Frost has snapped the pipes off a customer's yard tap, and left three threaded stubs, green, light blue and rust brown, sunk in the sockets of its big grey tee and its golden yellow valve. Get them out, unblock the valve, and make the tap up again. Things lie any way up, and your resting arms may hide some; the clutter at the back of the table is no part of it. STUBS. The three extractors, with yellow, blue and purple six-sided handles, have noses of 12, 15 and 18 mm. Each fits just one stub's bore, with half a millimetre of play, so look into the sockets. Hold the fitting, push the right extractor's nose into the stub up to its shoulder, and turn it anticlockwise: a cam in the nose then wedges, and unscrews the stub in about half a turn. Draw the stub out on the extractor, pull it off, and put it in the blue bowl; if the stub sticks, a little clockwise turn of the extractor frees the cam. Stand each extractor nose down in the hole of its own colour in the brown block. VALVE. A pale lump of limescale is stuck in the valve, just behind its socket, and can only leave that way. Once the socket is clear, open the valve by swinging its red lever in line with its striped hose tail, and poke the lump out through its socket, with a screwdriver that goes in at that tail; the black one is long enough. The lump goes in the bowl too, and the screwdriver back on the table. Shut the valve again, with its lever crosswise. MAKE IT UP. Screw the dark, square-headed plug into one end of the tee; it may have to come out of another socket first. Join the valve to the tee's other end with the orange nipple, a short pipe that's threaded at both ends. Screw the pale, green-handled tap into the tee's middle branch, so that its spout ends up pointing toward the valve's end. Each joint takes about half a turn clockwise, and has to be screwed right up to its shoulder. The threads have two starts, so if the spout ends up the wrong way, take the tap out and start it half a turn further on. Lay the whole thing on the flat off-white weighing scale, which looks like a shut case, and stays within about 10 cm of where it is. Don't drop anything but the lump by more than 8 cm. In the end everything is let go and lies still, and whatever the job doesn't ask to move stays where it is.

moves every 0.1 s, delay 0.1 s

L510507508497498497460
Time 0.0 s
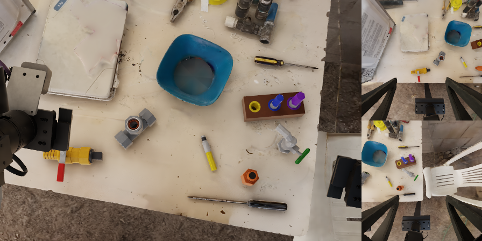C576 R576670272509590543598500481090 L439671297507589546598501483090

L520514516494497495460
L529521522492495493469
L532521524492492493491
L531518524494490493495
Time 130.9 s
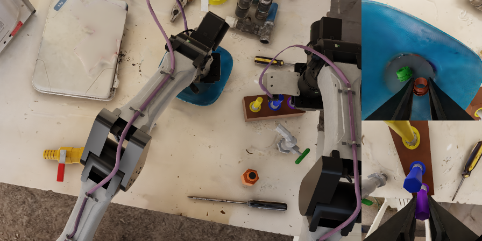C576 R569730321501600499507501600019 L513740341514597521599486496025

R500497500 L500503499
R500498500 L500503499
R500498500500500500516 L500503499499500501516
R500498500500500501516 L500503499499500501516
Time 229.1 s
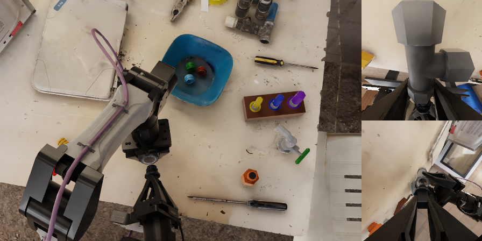C576 R485720274490535593453416527018 L481728286502593463599503513040

R494503506498498503490
R494502502498497502490
R495502500498497502490
R495502499498497501490
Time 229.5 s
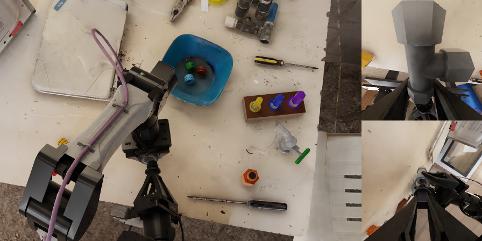C576 R485720276491535593455415528018 L481728286502593463599503513040

R495502499498497501490
R495502499498497501490
R496501499
R497501500
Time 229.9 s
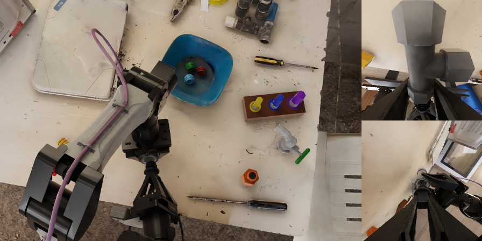C576 R484721276489536593455415528018 L481728286502593463599503513040

hold
hold
hold
hold
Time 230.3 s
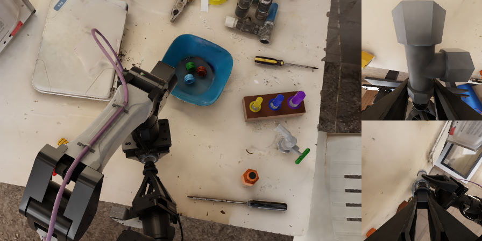C576 R483721276488537592455415528018 L481728286502593463599503513040

R500500502
R499501503500501501490
R499501504
R499502504
R500502502
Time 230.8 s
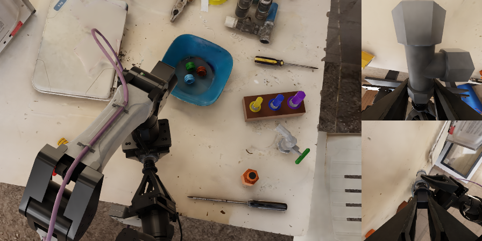C576 R483721277488537592456415528018 L481728286502593463599503513040

R500502501
R500502500
R500502500
R500502500
hold
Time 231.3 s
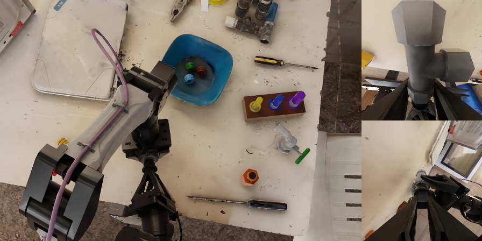C576 R483721277488537592456415528018 L481728286502593463599503513040

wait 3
R500501501
R500501503500500501490
R499502504
R499502505
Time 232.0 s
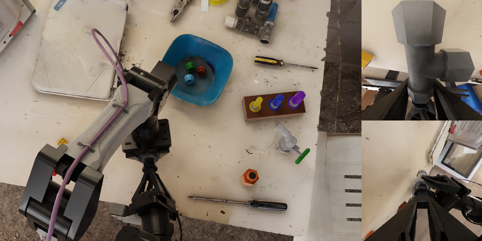C576 R483722278488537592457415529018 L481728286502593463599503513040

R498502505501498495490
R498501505502496489490
R498500505503493483490
R499500504504491479490
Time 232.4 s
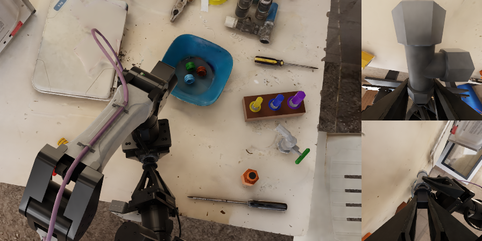C576 R483723279489537592452417527018 L481728286502593463599503513040

R500501504504490476490
R499501504504490474490
R500502504504489472490
R500501504504489472490
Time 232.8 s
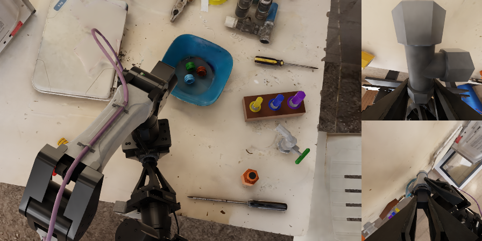C576 R483723281489536592430431519018 L481728286502593463599503513040

R500501503503491477490
R500502502502493481490
R500501502502495487490
R500501501501497492490 L500499498
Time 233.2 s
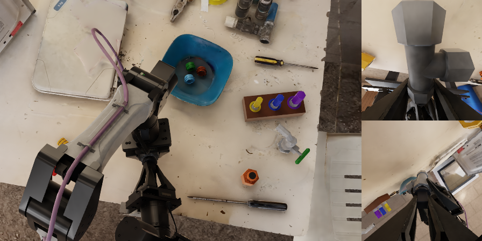C576 R483723281488536592419443512018 L481728286502593464599503513040

R501501501500498495490 L500499498
R501501501500499497490 L501498498
L501499498
L501499498
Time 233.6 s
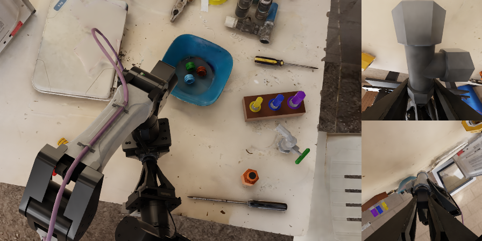C576 R483723281488536592416447510018 L481728286502593465599503513040

L501499498
L501498498
L501498498
L501498498
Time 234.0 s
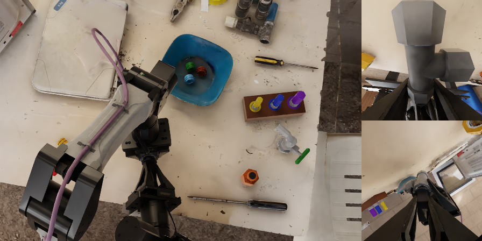C576 R482723281488536592415448510018 L481728286502593464599503513040

L501498498
L501498498
L501498498
R501501501497508518490 L500498498
R501501501495515537490 L500498498
R501502500492521552490 L500498497
R500501500491524560490 L500499497
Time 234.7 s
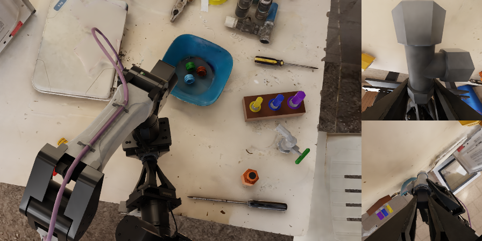C576 R483723282488537592431430519018 L481728287502594465599503513040

R500502500491525565490 L500499497
R500502500490526567490 L500499497
R500502500490526568490 L500499497
R499502500490526569490 L500499497
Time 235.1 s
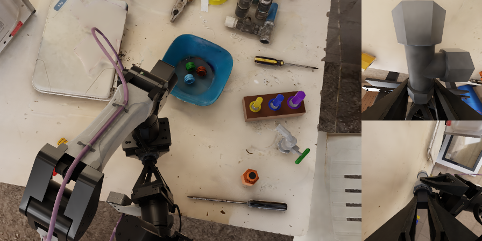C576 R483724282489537592479408534018 L481728287502593464599503513040

R499501500490527569490 L500499497
R499501500490527570490 L501499498
R499501501490527570490 L501499498
R499501501490527570490 L500499498
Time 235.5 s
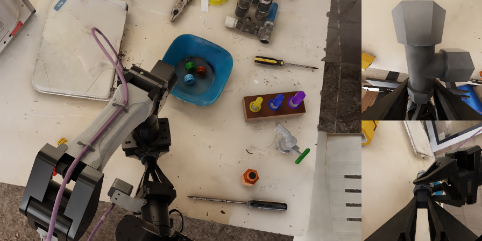C576 R482724282488537592552424538018 L481728287502593464599503513040

R498500501490527571490 L501499498500499499490
R498500501491527571490 L501499498500498498490
R498500501491527571490 L501499498501497495490
R498499501491527571490 L501499498501496492490
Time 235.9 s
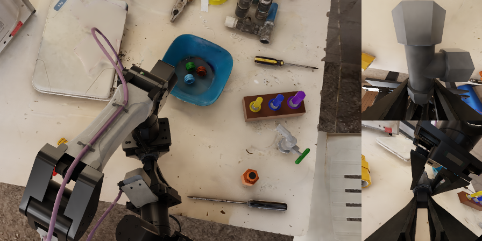C576 R482725282488538592591467525018 L481728287502593464599502513040

R498497501491528571490 L501498498502496490490
R499495502491528571490 L502496499502496489490
R499495503491529571490 L503496499503497489490
R500495503491529570490 L502496500503497489490
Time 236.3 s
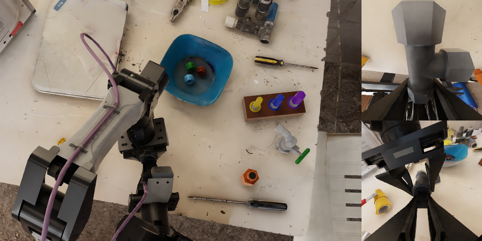C576 R481725282487538592595530501018 L481729286511593465598495518040

R500495503491529570490 L502496500503497489490
R500495504491529570490 L502496500503497488490
R501495504491529569490 L503496500503498488490
R502495504491530569490 L503496501504498488490
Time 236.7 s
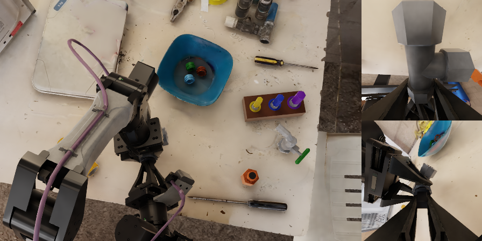C576 R481725282486538591548583473018 L481729286523591467596485523040

R503495504494523550490 L503496501504499491490
R503496504497516532490 L503496501503500493490
R504496504499510517490 L504496501502500495490
R504496504500508511490 L504496501502500496490
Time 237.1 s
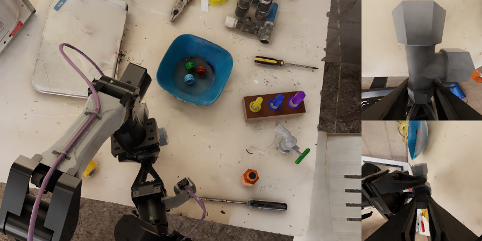C576 R480724282485538591512592464018 L481729286527591468595480523040

R504496503501506508490 L504496501502499496490
R504496504501506506490 L504496501502499496490
R504496504501505505490 L504496501502500496490
R504496503501505504490 L503496501502500496490
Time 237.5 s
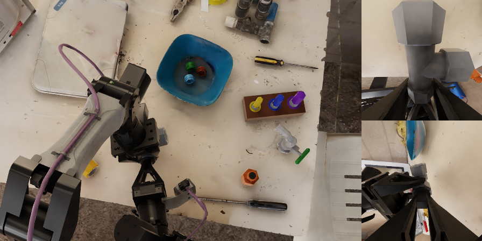C576 R480724282485538591507593463018 L481729286527591468595480523040

R504497503501505503490 L504496501501500497490
R505497503501504503490 L504497501501500497490
R505497503501504503490 L504497501501500497490
R505497503501504503490 L504496501501500497490
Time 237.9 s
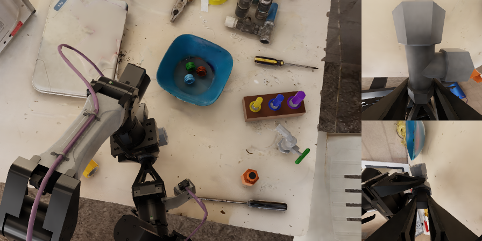C576 R480724282485538591506593463018 L481729286528591468595479523040

R505497503501504503490 L504496501501500497490
R505497503501504503526 L504497501501500497490
R504497503501504503526 L504497501501500497490
R504497503501504502521 L503497502
R503503498 L501497501
R501504498499499497500 L500498500
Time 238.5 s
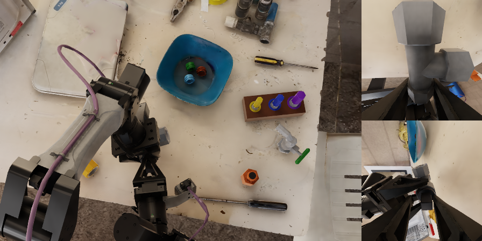C576 R481722283488535593499594465042 L482728286530590469594477523040

R500505497499498497500
R500505497499498496500
R500504497499498496500
R501502490499497494500
R502499483499496492500
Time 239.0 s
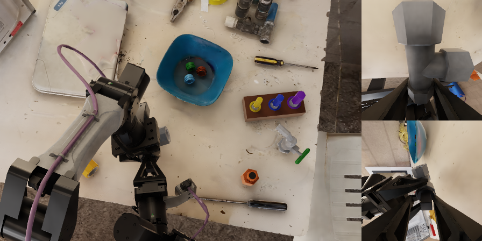C576 R481722283489535593498594465042 L482728286530590469594476523040

R506494475500495489500 L499498501
R511490471500495486500 L499497505502501501490
R518489476500495481500 L502489520509505500490
R522487483499496478500 L505480536517509498490
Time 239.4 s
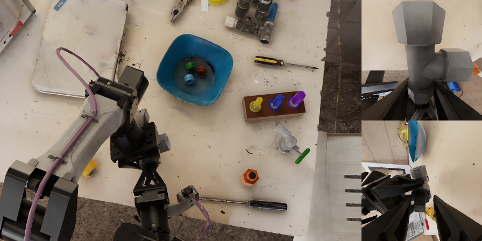C576 R482721278488538592508593463042 L482725281532587462594477526040

R521492490500497480500 L506481541519510498490
R523495493499497480500 L506477544521511497490
R524502492497495478500 L504473544522513497490
R527505492494494475500 L504466548525514497490
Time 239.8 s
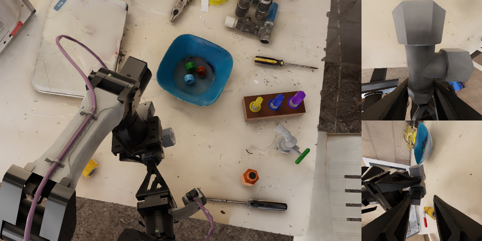C576 R486714277490537592517592465043 L485717284533587463594471517040

R524514489493495476500 L502476547524511498490
R528525486490494470500 L499474548525511498490
R533533483488493466500 L497471548526512499490
R539536481486492462500 L497463551528513498490
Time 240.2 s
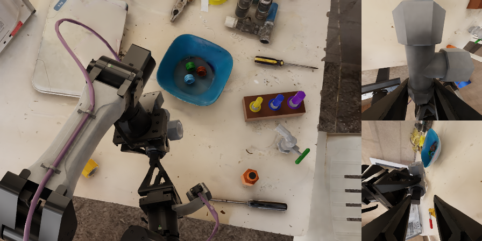C576 R488705279491533594520593469043 L488708286535587465593465505040

R545544482483490455500 L496466552530517497490
R542557479481491455500 L493480549528513499490
R539567477480492457500 L490492547524508502490
R538573475480495459500 L488500544521504504490
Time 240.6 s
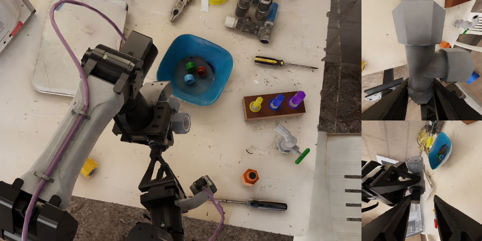C576 R489696281488531594525593473044 L490698289537587468590458489040

R538573475481496461500 L489500545521502504490
R539572475481496462500 L489500545520501504490
R539572475481496463500 L489499545520500504490
R539572475481497463500 L489499545520500504490
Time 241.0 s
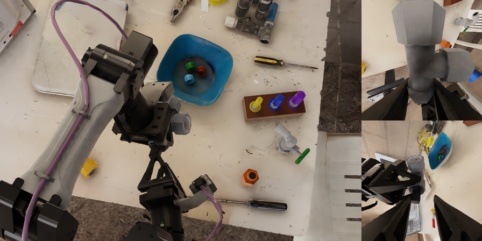C576 R489696281488531594528592473044 L490698288537587468590458487040

R539572475481497464500 L489499545520500504490
R539572475481497464500 L489499545520499504490
R539572475481497464500 L489499545520499504490
R539572475481497464500 L489499545520499504490
R539572475481497464500 L489499545520499504490
R539572475481497464500 L489499545520499504490
R500500500500500500500 L500500500500500500490
hold
R502504499
R502506498 L498500504
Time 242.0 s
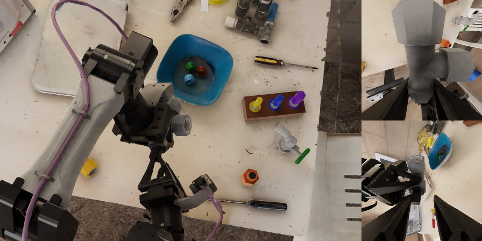C576 R489696281488531594528592473044 L490698287537586466589457488040

R502506498499499497500 L498501507503500501490
R502506498498499497500 L498501507504500501490
R502507498498499497500 L498501507504500501490
R502507498498499497500 L499502508504500501490
R501506497499499497500 L499501508504500501490
R501504497499499497500 L499501508504500501490
R500501497499499497500 L499501507504500501490
R500497492 L499501507504500501490
R500493488 L499501507504500501490
R502491482 L499501507504500501490
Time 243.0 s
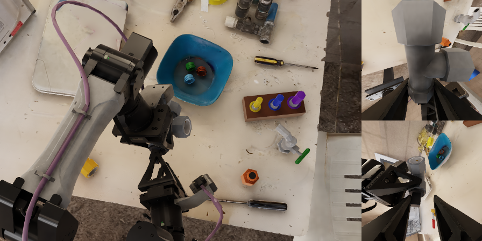C576 R489696281488532594528592473043 L490698287537586465589457488040

R503490479 L499501507504500500490
R502490482 L501501507503500500490
R503490485 L502500506
R502485489502503504500 L502501504
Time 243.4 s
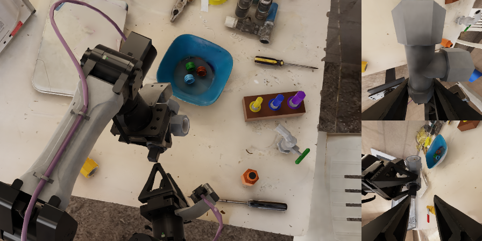C576 R490697275489536592536588469043 L489698288536588469590458486040

R501481490504503506500 L502502501
R500479491504503507500 L501503500
R499477493505503508500 L501503499
R498477494505503508500 L501503499
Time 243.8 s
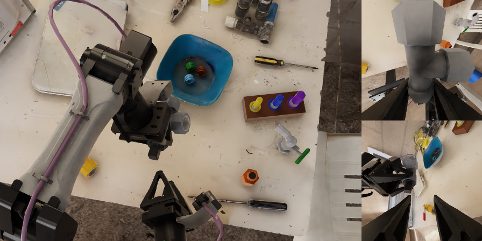C576 R492698272490538592537587468043 L489698289536588469590458486040

R497476494505502509500 L501502499
R496476496505502509500 L501502499
R496476498505502509500 L501502499
R495477500505502509500 L501502499
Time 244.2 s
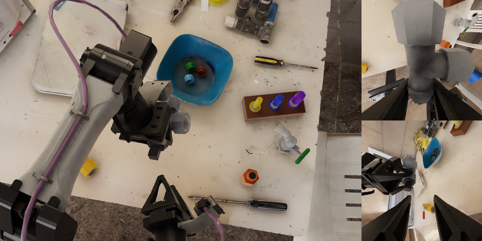C576 R492697270490538592538587468043 L489698289536588469590458486040

R495477500505502509500 L501502499
R494477500505502509500 L501502499
R494476500505502509500 L501502499
R494479501505502508500 L501502499
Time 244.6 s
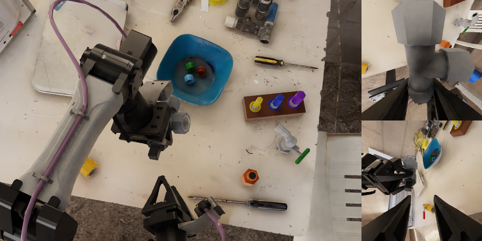C576 R492696269490537592536588469043 L489698289536588469590458486040

R497485502504502506500
R498493501502501504500
R499497500
hold
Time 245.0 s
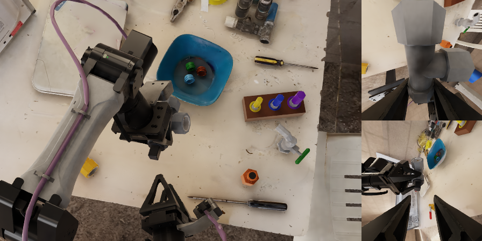C576 R491692270490533594531591471043 L489698289536588469590458486040

hold
hold
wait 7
R501503504499499495505 L498502501500501500490
R503504507498499491505 L496504502501502500490
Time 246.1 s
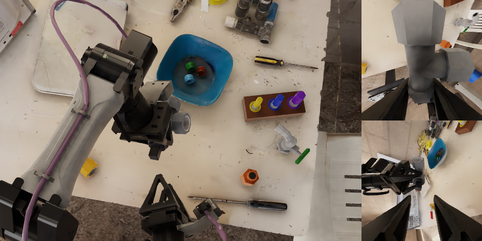C576 R491691270490533594530591472044 L490698289536588468590458486040

R507506513497498484500 L494508505502503500490
R509508517496497478500 L492511506503505500490
R511512518494496474500 L490514508503506501490
R510515516493495473500 L489515508503507501490
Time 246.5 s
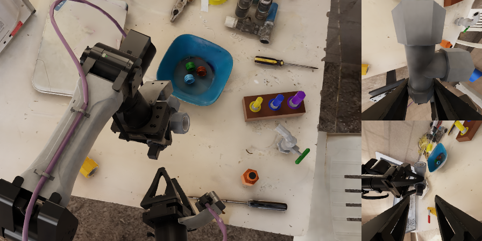C576 R493690273494534594539587471048 L489699289536587468589457485040

R510515515491494472500 L489516508504508501490
R511516516491494472500 L487516507504508502490
R512515516490493472500 L487516506504509502490
R513516516489492472500 L488516506504509503490
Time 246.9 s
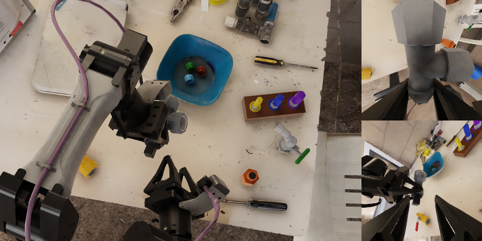C576 R498692279501541591560573467048 L487703291535587467588457479040

R514516516488492472500 L488517505504510502490
R514516517487491472500 L487517504504511502490
R515517516486490472500 L487517503504511502490
R516518516485489472500 L488517502504512502490
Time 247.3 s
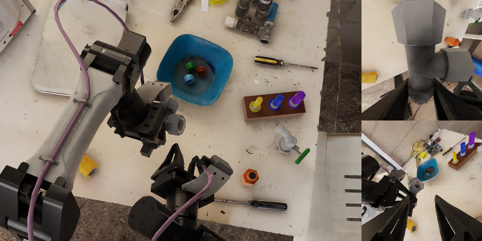C576 R502693285507547588575556464048 L486706291533588465586457473040

R517518514484488472500 L489516502504512502490
R517519514483488473500 L489516501504513502490
R517519512482488475500 L490515501504513502490
R517519511482488476500 L490514500504513501490
